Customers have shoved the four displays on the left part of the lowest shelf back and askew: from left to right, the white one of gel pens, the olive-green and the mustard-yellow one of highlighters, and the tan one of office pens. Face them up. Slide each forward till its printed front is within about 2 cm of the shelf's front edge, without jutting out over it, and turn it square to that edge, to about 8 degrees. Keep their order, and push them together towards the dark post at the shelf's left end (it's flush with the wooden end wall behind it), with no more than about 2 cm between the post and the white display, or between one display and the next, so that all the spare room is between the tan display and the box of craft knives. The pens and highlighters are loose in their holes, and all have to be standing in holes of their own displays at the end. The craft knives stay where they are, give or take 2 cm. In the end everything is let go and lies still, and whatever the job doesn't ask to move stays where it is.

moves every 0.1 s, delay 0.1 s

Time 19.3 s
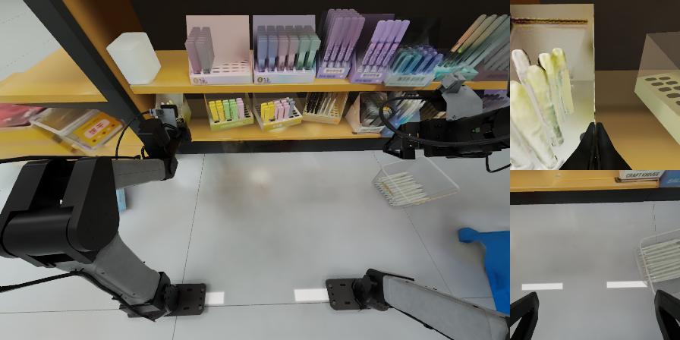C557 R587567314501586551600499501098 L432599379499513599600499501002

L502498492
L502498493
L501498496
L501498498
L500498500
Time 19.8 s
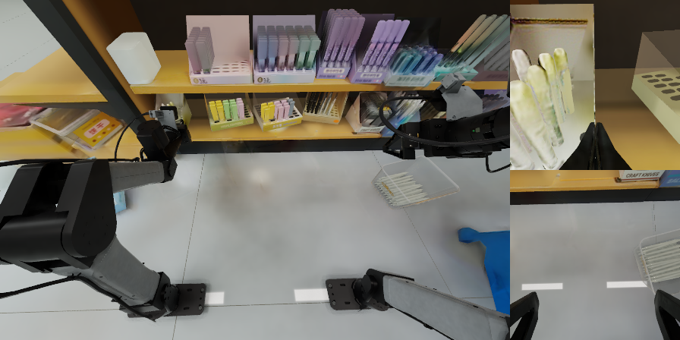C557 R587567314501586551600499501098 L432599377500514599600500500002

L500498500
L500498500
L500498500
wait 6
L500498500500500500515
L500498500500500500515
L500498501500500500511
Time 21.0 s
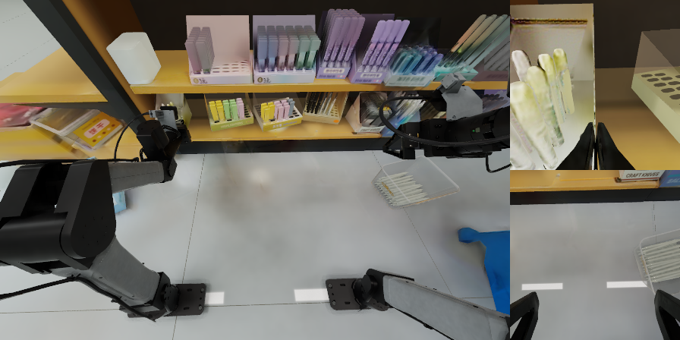C557 R587567314501586551600499501098 L432599377500514599600500500010

hold
hold
hold
L500497493
L500493485
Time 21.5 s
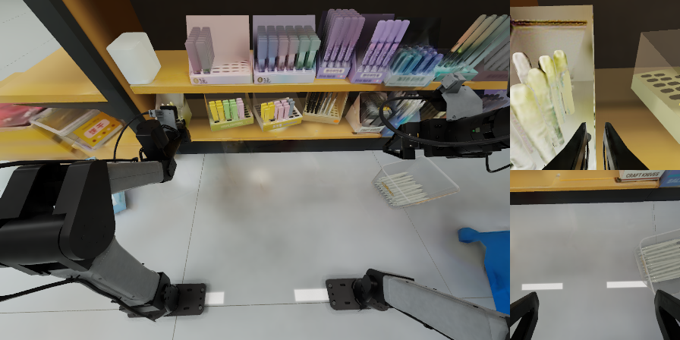C557 R587567314501586551600499501098 L432598377500514599600501500015

L506493470
L511495459
L535500470501499499500
L556503486502498499500
L575505500503497499500
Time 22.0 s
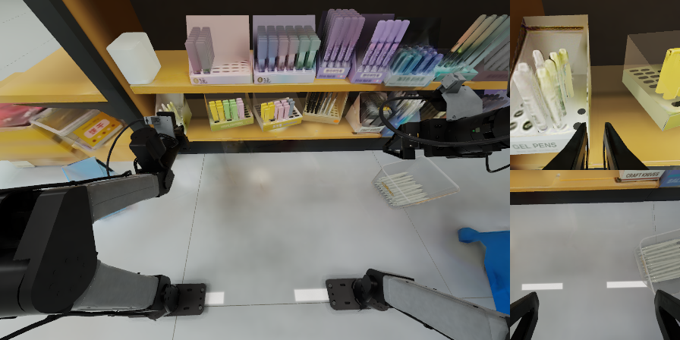C557 R587567314501586551600499501098 L438595366500514599600501500015

L574508503503494499500
L565511506502491499505
L562509510502489498505
L562502510504489498500
L563501510504489497500
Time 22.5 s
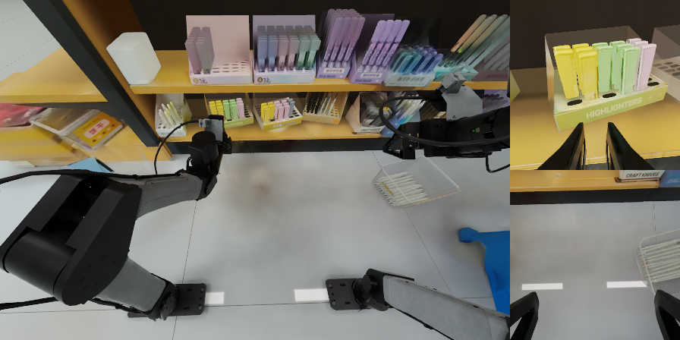C557 R587567314501586551600499501098 L473598366503512599600503496020

L557505509503489498500
L551508508502490498500
L535512513501490499500
L523514518499492499500
L509516520498493500500
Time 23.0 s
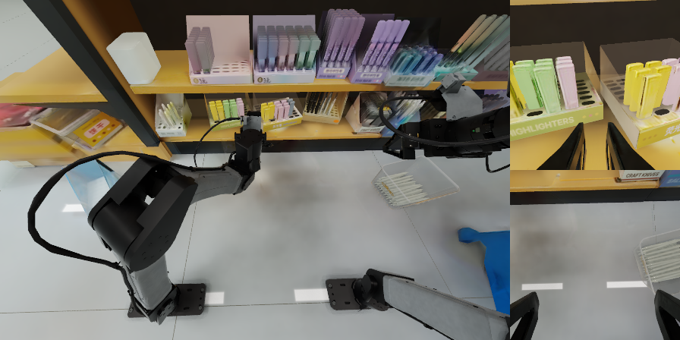C557 R587567314501586551600499501098 L499595370499506600600501501020

L501516518497495500500
L498517511497496500500
L497517507497497500500
L498517505497497501500
L499517504497498501500
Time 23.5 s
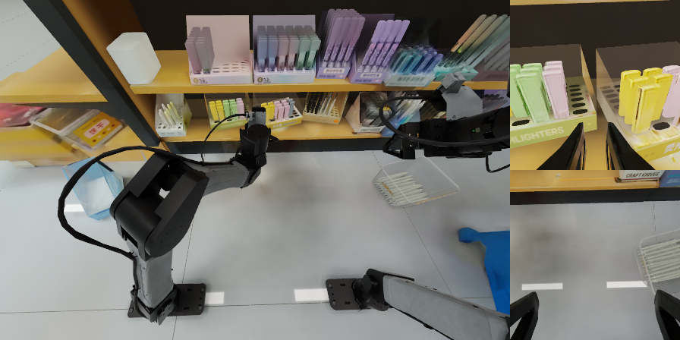C557 R587567314501586551600499501098 L501595374496505600600501504020

L499517504497498500500
L499517504497498500500
L499514503498498500500
L498508502
L499501501
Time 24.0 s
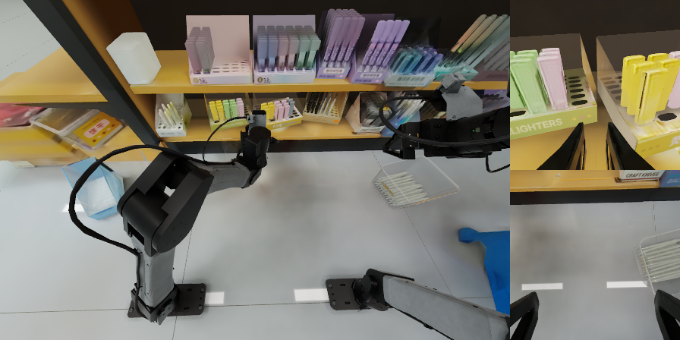C557 R587567314501586551600499501098 L500600375494508600600502506020

L499497501
L500497501
hold
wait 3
L499501509497500500500
L498503519494500500500
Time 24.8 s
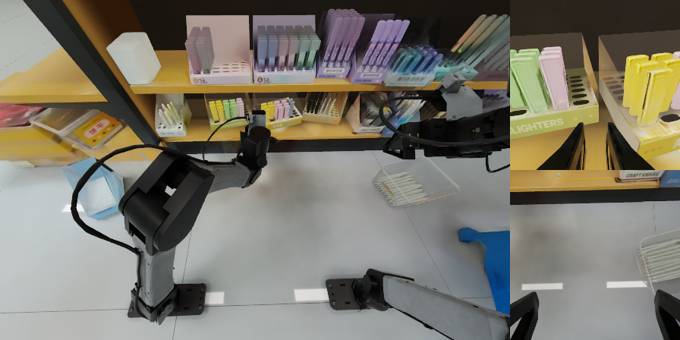C557 R587567314501586551600499501098 L500599376493508599600501506020

L497505534491500500505
L497510542489500501505
L499515537489501502500
L501519529490502503500
L504519518492503503500
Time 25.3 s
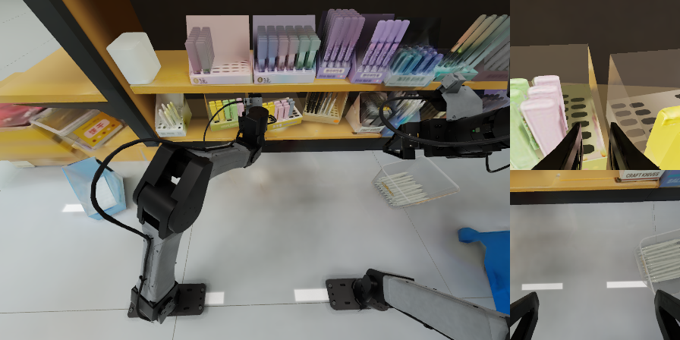C557 R587567314501586551600499501098 L497596391489512599599499511024

L505515514494504502500
L505511507496503502500
L504507503497503501500
L503506501497502501500
L504505500498502501500
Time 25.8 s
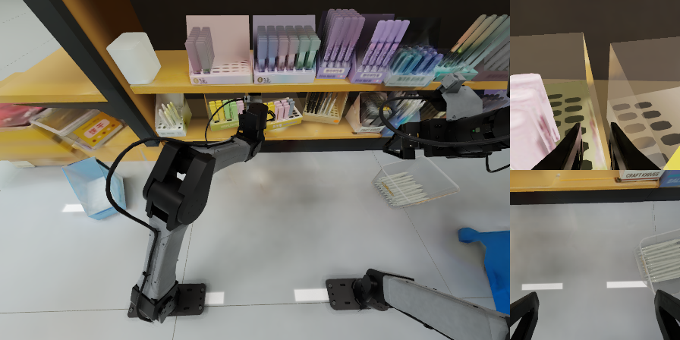C557 R587567314501586551600499501098 L497600395490516598600501509024

L503504500
L503504500
L503504500
L502503500
L501502500
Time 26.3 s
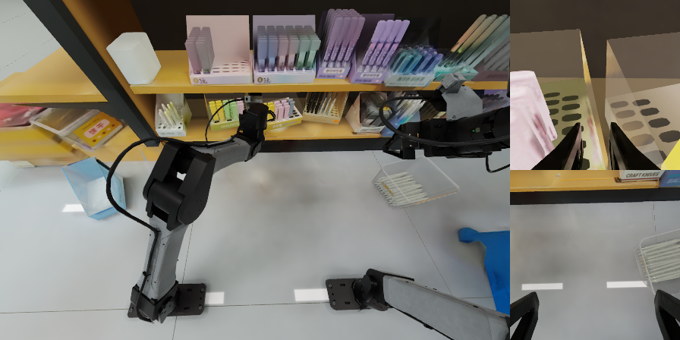C557 R587567314501586551600499501098 L498600395491517598600502508024

hold
hold
hold
L500499500500500500475
L500499500500500500475
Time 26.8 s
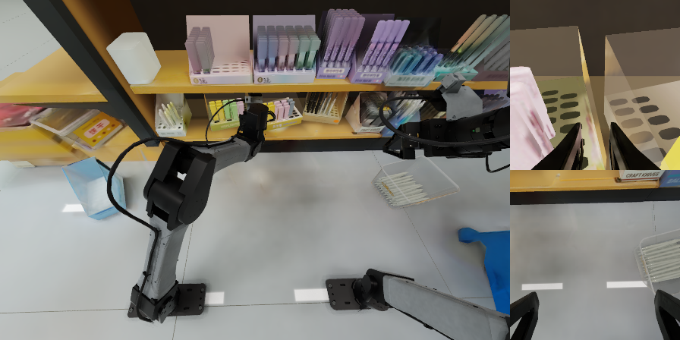C557 R587567314501586551600499501098 L498601395492518598600502508016

L500499500500500500492
hold
hold
hold
L493500494
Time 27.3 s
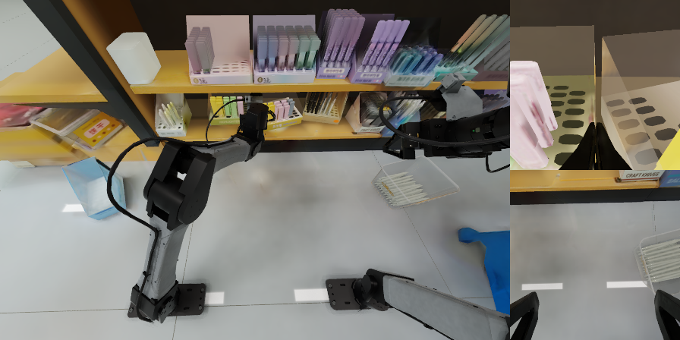C557 R587567314501586551600499501098 L499601395493518598600501507002

L488499490
L477499480500501501499
L467499471
L458499466
L455498466499501501499
L460498470
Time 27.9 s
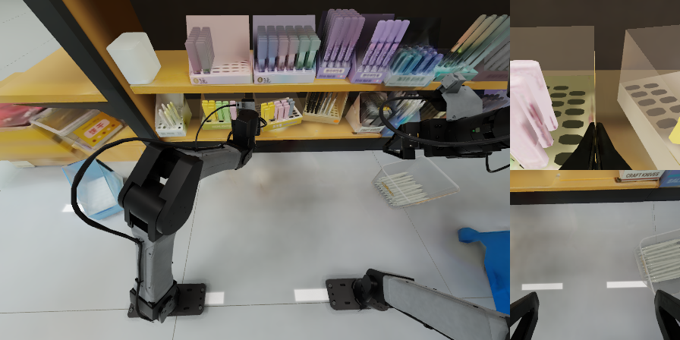C557 R587567314501586551600499501098 L491601387495518598600501505002

L466497473
L476497480500502500499
L483497483
L489497489
L492497492
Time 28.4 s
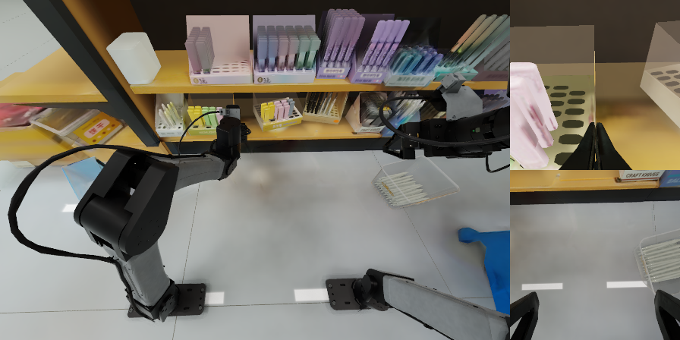C557 R587567314501586551600499501098 L481601379497518598600501503002

L494496494
L494496494
L494497494
L494497495
L496497497
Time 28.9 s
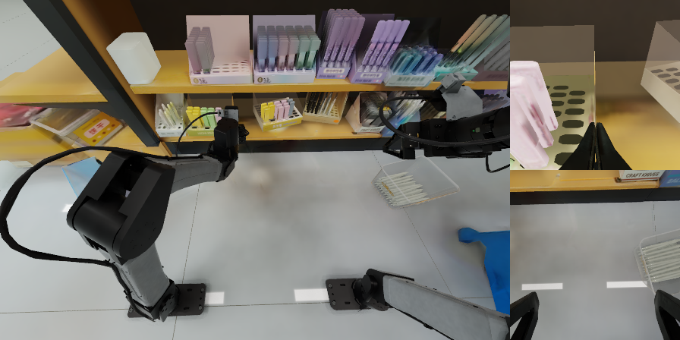C557 R587567314501586551600499501098 L480601378497518598600501503002

L498497499
L499497500
L499497500
L499497500
L499497500
L499497500
L499497500
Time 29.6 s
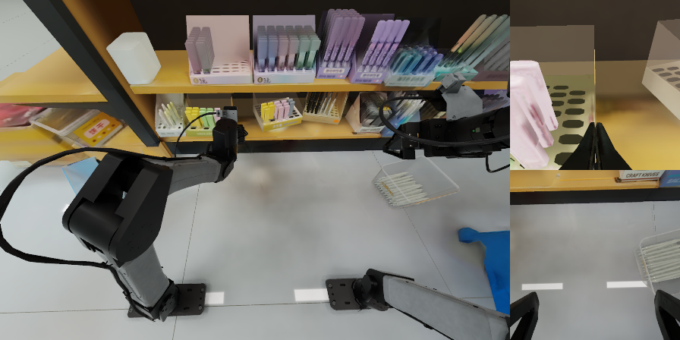C557 R587567314501586551600499501098 L479601377497519598600501503002

L500497500
L500498500
L500498500
L500498500
L500498500
L500498500
L500498501501500500515
L500498500501500500515
L500498500501500500511
L503499500
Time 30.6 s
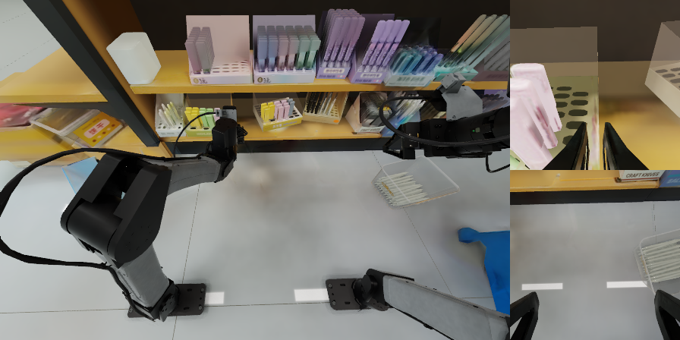C557 R587567314501586551600499501098 L478600377496518598600501504015

L504501500
L504502501
R495504507504499501494 L504499493
R491509513507498501494 L504497486
R480518527515495502483 L503495469
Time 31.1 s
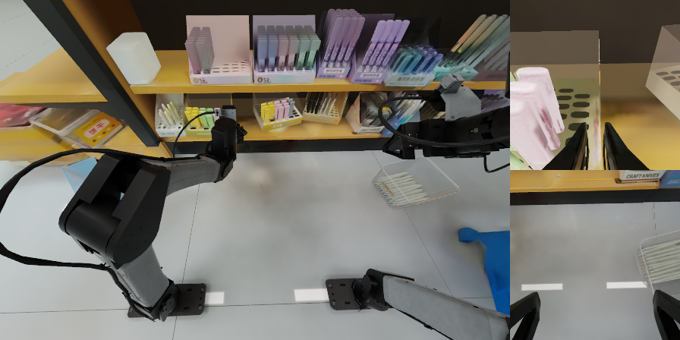C557 R587569315501586551600498501094 L478600376495518598600501504016

R473521540523493503486 L501492458
R465523556532492505474 L492491450503501499521
R461521569540491506481 L481491450506501499521
R459517579545490508472 L471492455507500499528
R458510583549490508481 L469491460508501499518
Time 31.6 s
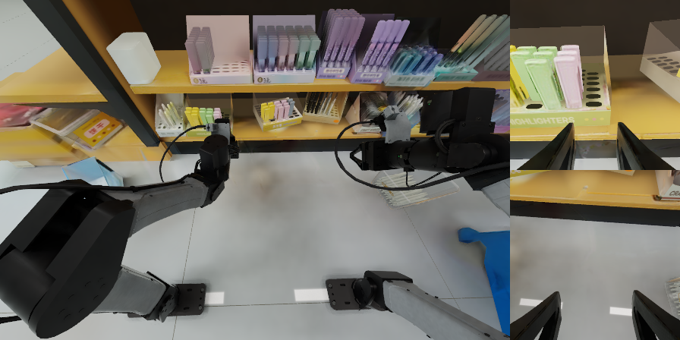C557 R574589327491574567599501513056 L473598358497517599600502503040

R461498584551490509475 L472489469508501499521
R462493582552490509484 L478490474507502499512
R466489580547493509487 L488493483505503499511
R468486577543496508495 L494496488504503500505
R474479567538498508495 L499499495502503500500
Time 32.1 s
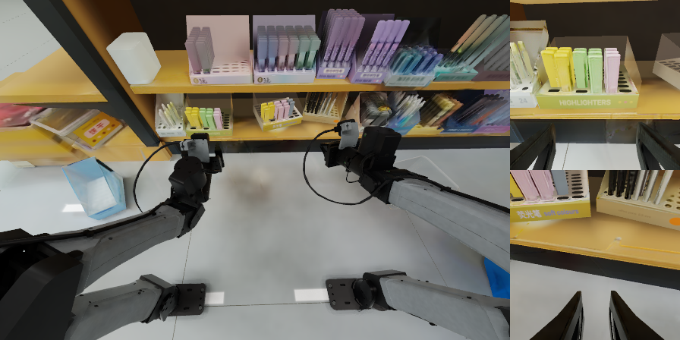C557 R560604353477543588597501524023 L462595345495509600600501505068

R482471555533499507500 L502502498
R492458541529501506500 L503501500
R496454533525501505500 L503502501
R497465519518501504500 L502503501
R498478510511501503500 L502503501
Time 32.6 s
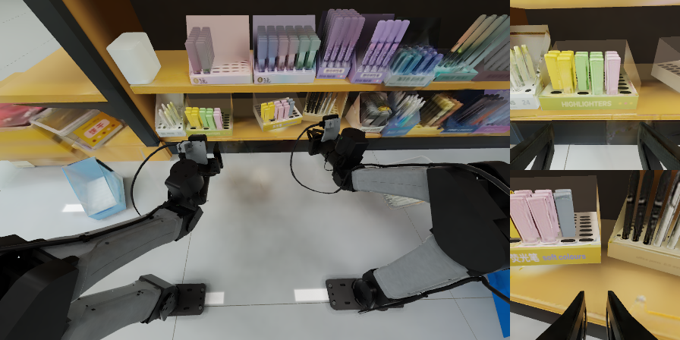C557 R554603370473515595596500527020 L461594344496507600600500504069

R499486506507501502500 L502503501
R500489505505501502500 L501503500
R500491505504501502500 L501504500
R500493504503501502500 L500503500
R500494504503501501500 L500503500
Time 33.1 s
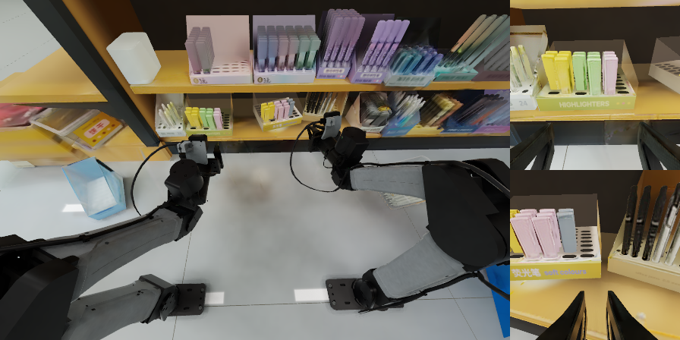C557 R553601371473511596596500527020 L462594344498507600600500502069

R501495502 L500502501
R500497501 L500502501
R500499500 L500502501
L500502500
L500502500
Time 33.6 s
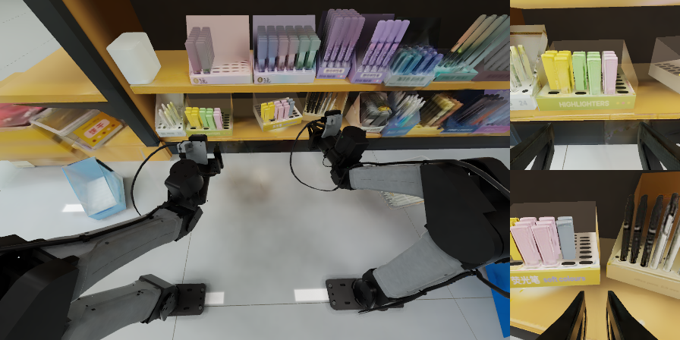C557 R553599372473508596596500527020 L462594344498507600600500502069

L500502501
hold
hold
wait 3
R498502509
R496502518498500500500
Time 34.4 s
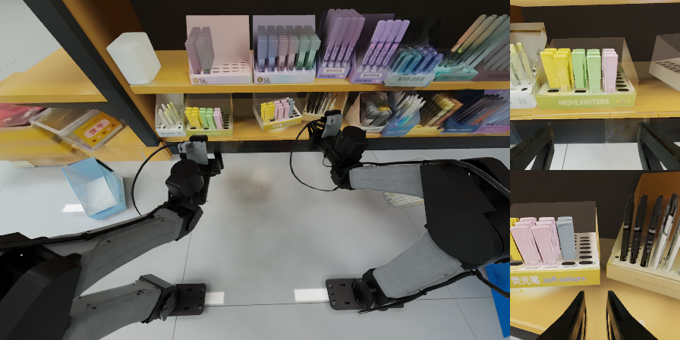C557 R553599372473508596596500527020 L462595344498508600600501502070

R493503532498500500505
R491505540496500499505
R490508543495500499500
R490511542494500499500
R492512534495500499500
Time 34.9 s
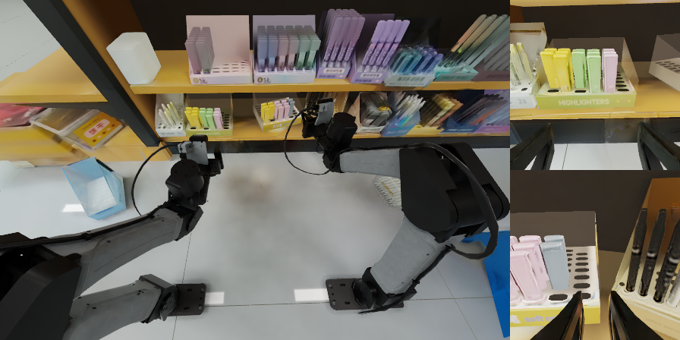C557 R550597387473507596596500527024 L462595344498508600600501502070

R493512527495500499500
R495511518495501499500
R496508514495501499500
R498507508496500499500
R500508504497500500500
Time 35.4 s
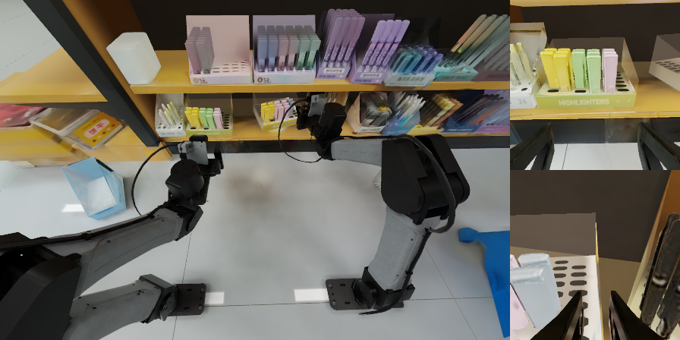C557 R547598397473508596596500527024 L462595344498508600600501502070

R501509501497500500500
R501509500497500500500
R501507500497500500500
R501507500
R501506500
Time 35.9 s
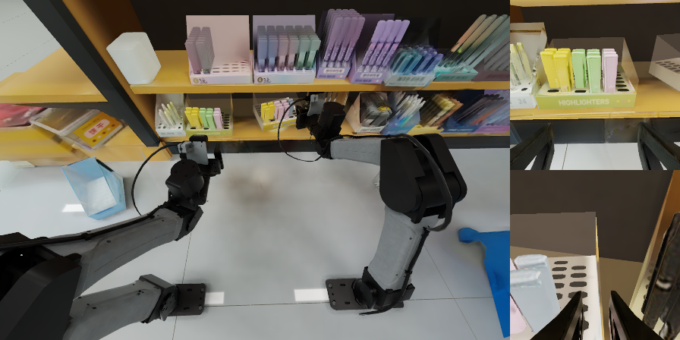C557 R546599398473510596596500527024 L462595344498508600600501502070

R501505500
R501503500
hold
hold
hold
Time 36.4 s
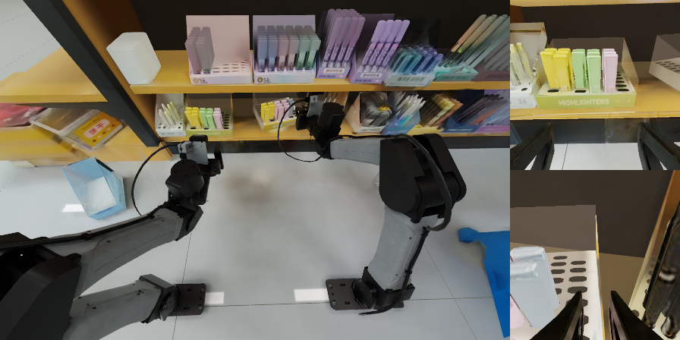C557 R546600398473512596596501527024 L462595344498508600600501502070

hold
R500499500500500500475
R500499500500500500475
R500500500500500500492
hold
hold
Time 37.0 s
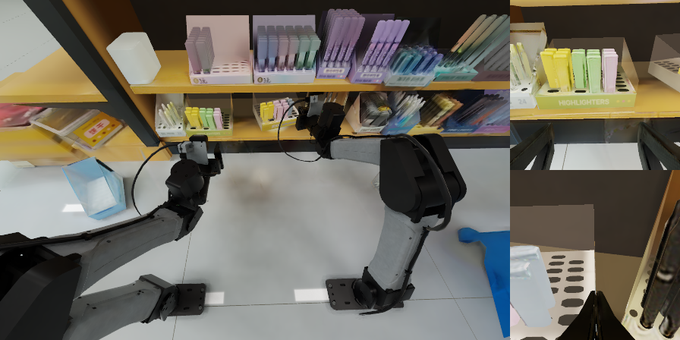C557 R547601398473512596596500527002 L462595344498508600600501502070

hold
R493499496500502500498
R487498491500504500498
R473498482500508500498
R461498472500511500498
R453498465500513500498
R451498462499514500498
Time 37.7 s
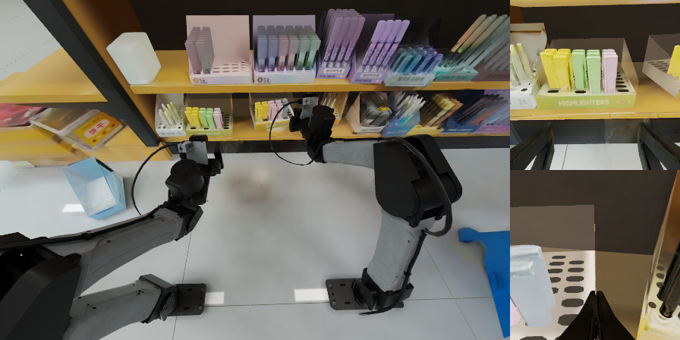C557 R537601393483511598599500517002 L462595344498507600600501502070

R461498466499514499498
R472498469499515499498
R487498477499513499498
R494498481499511499498
R501498487499507499498
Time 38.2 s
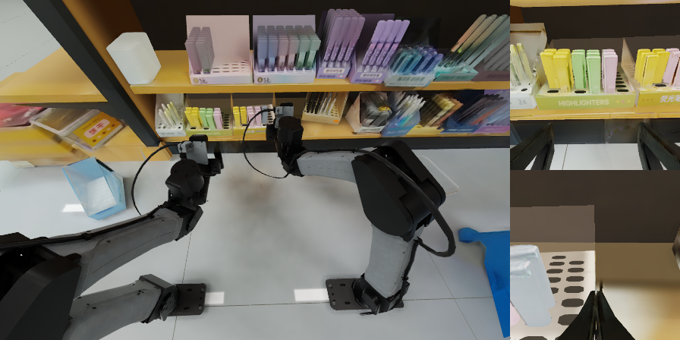C557 R522601383496511599600500504002 L462595344498507600600501502070

R502497490499504499498
R502497492
R502497492
R502497492
R502497492
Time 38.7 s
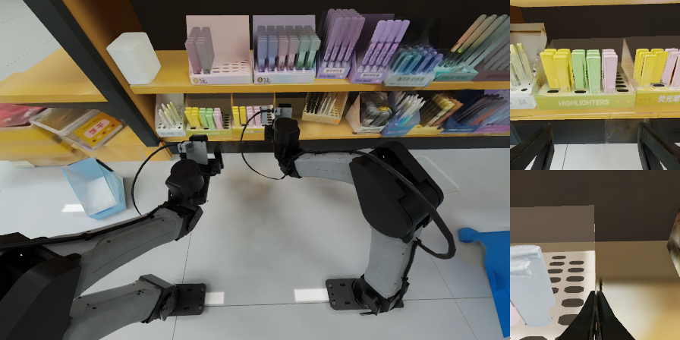C557 R522601382498511599600500502002 L462595344498507600600501502070

R502498494
R501498496
R501498498
R501498499
hold
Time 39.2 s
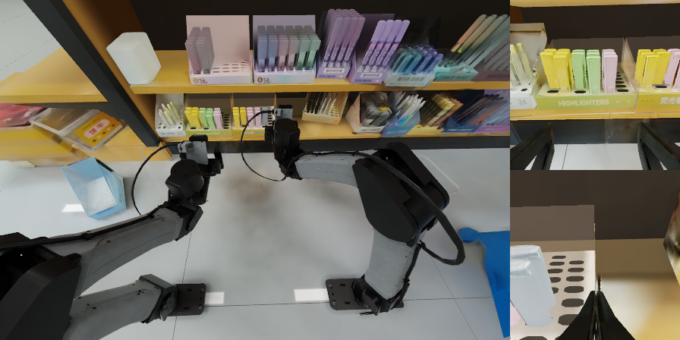C557 R522600381499512599600500501002 L462595344498507600600501502070

hold
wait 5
R500499500501500499514
R500499500501500499514
R500498501501500500511
R499497501
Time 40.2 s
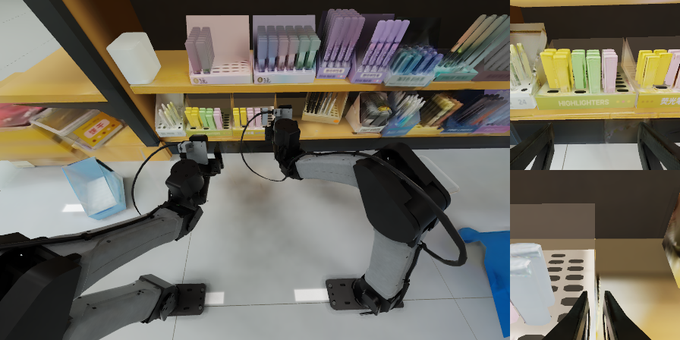C557 R522601380499512599600498501015 L462595344498507600600501502070

R500497501
R499497501
R500494492
R500491483
R505490466
R508490454
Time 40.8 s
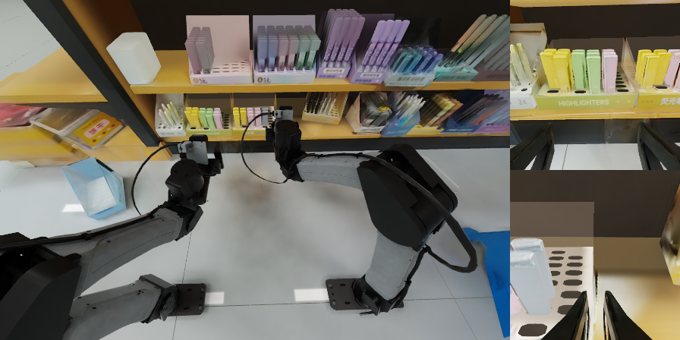C557 R523600375499513599600497502015 L462595344498507600600501502070

R534493466503506502500
R558494484504511503500
R578497501505515503505
R589500507504517502505
R586500507504515501505
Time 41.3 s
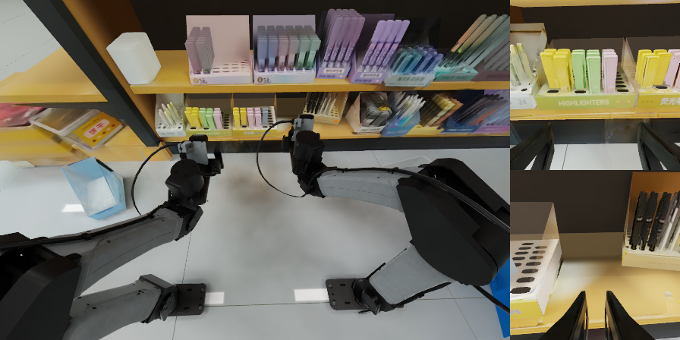C557 R542599367510512599600497491019 L462595344498507600600501502070

R580498506505512501500
R571497505505510501500
R565497506505508500500
R549497510504505500500
R538499514503502500500
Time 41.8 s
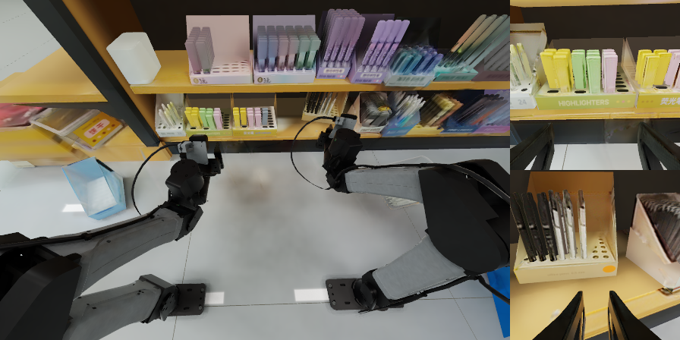C557 R577599369532509594595499468022 L462595344498507600600501502070

R520503517
R508505521
R500506518501497500500
R497507513500497500500
R497507509
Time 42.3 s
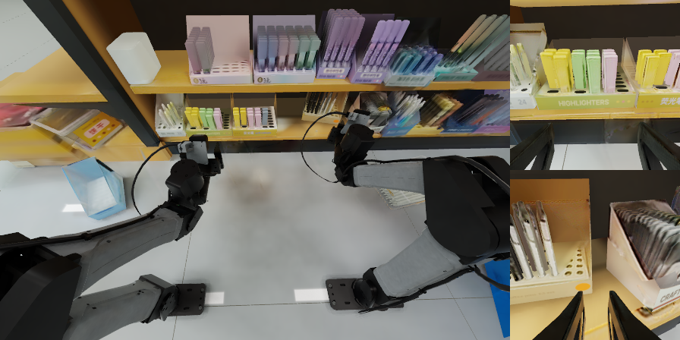C557 R586598373534507594594500465022 L462595344498507600600501502070

R497506508
R498506508
R498506508
R498505506
R499502503
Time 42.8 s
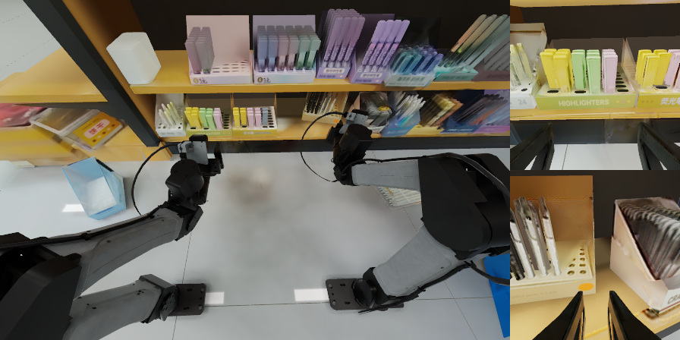C557 R585600375533507594594500467022 L462595344498507600600501502070

hold
hold
hold
hold
hold
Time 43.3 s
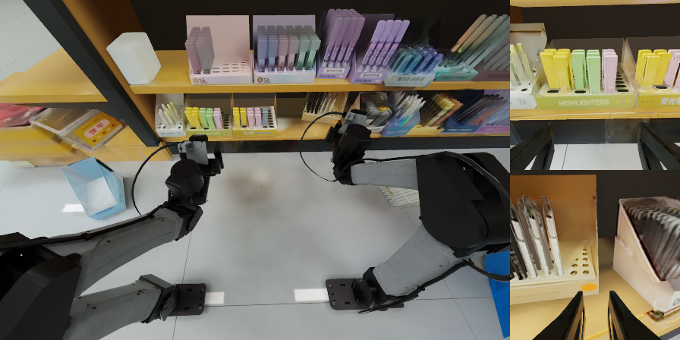C557 R584600375532506594595500468022 L462595344498507600600501502070

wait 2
R504502507498500500500
R506504513497500501500
R510506525495500501500
R512510531492500502500
R513512536492499502500
R512513535492499502500
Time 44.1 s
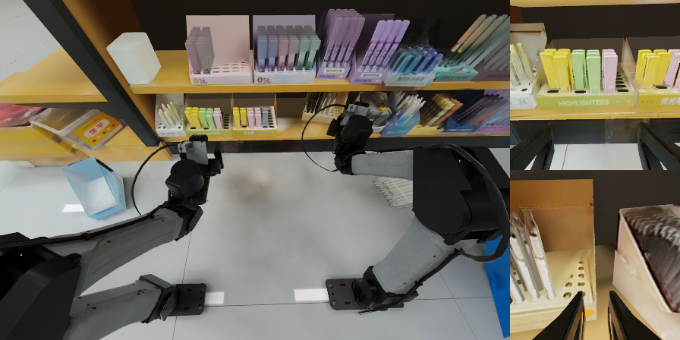C557 R589597386533507594594500467022 L462595344498507600600501502070

R509515529493499502500
R505515523494499501500
R503513516495499501500
R502511512495499501500
R501508507496499501500
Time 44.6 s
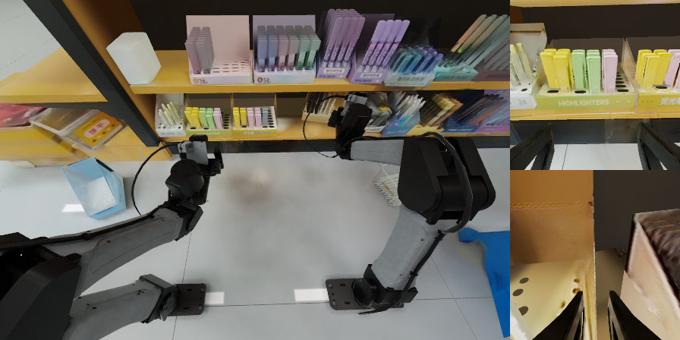C557 R592599396533510594594499467022 L462595344498507600600501502070

R500507503497499501500
R499508500497499501500
R499509500497500501500
R499509499497500501500
R500509499497500501500
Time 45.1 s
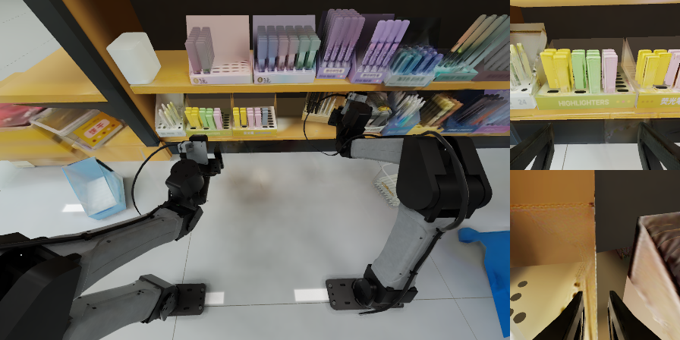C557 R592599397532510594595499468022 L462595344498507600600501502070

R500508499497500501500
R499506500
R499504500
hold
hold
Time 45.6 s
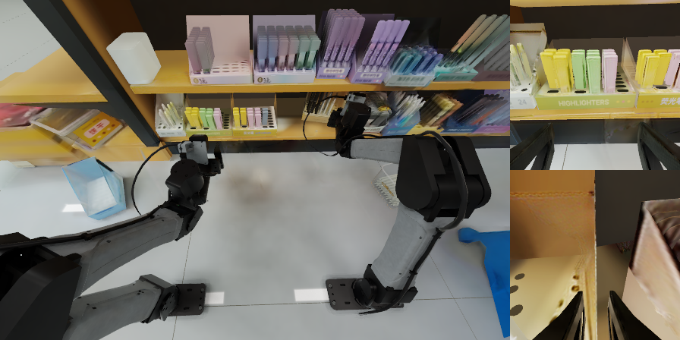C557 R592601397532513594595499468022 L462595344498507600600501502070

hold
hold
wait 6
R500498500501500500477
R500498500501500500477
R501498500501500500493
